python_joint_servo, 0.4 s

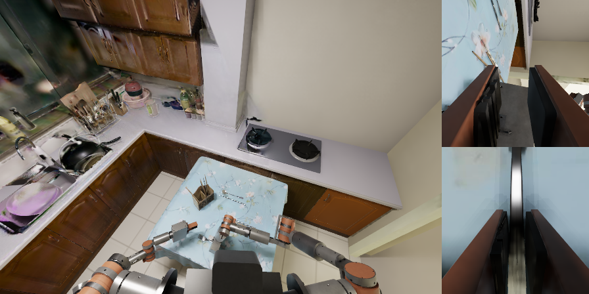R joints -48 104 25 -59 31 76 5, 297 89 24, 9 22 -97, 93 -36 0, 10. L joints -63 -58 121 -112 44 -11 -144, 360 213 152, 48 -85 -21, 10 -18 98, 17. Camera -71 32 1318, 69 3 -72, 3 -100 0
right.servo_j([-0.839, 1.818, 0.439, -1.037, 0.543, 1.321, 0.082])
right.gripper.move(0.010)
left.servo_j([-1.107, -1.007, 2.115, -1.963, 0.775, -0.187, -2.510])
left.gripper.move(0.017)

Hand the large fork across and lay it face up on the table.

right.servo_j([-0.845, 1.821, 0.439, -1.019, 0.539, 1.307, 0.075])
right.gripper.move(0.023)
left.gripper.move(0.016)
